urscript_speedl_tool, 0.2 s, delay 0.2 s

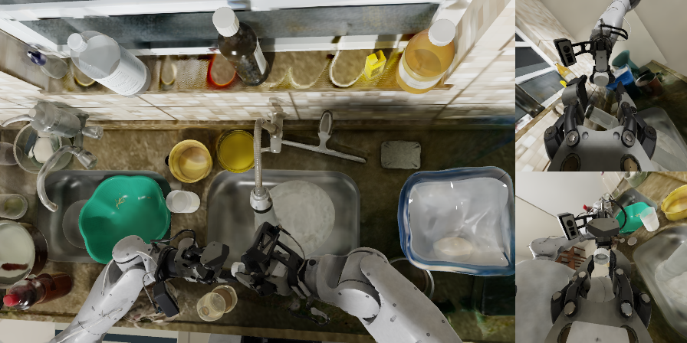R -187 952 -106, -94 35 2, 27 66 70, 27. L -216 966 -104, 94 -34 -1, 23 66 -71, 47. Camera 1290, -16 98 9, 99 16 0

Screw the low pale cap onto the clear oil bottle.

speedl(in_tool([0.000, 0.000, 0.000, 0.00, 0.00, 0.00]), a=5) # right
rq_move(221) # right
speedl(in_tool([-0.002, -0.002, 0.027, 0.00, 0.00, 0.00]), a=5) # left
rq_move(156) # left
